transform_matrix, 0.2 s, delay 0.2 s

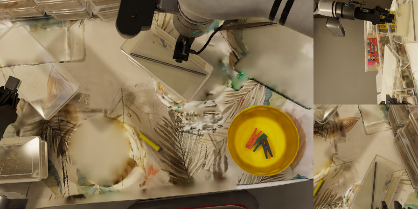R 380 -37 84, 6 16 -99, 96 -29 2, 21. L 331 247 140, 88 -48 -3, -3 1 -100, 2. Camera 146 -45 856, 16 8 -98, -11 -99 -10
right matrix: 0.283 0.957 0.064 0.380 0.944 -0.290 0.157 -0.037 0.169 0.016 -0.986 0.084; gripper: 0.021
left matrix: -0.482 -0.026 0.876 0.331 -0.876 0.014 -0.482 0.247 0.000 -1.000 -0.029 0.140; gripper: 0.002

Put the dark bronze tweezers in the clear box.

right matrix: 0.158 0.987 0.042 0.391 0.984 -0.161 0.073 -0.100 0.079 0.030 -0.996 0.083; gripper: 0.038
left matrix: -0.482 -0.025 0.876 0.331 -0.876 0.013 -0.482 0.247 0.001 -1.000 -0.029 0.140; gripper: 0.000
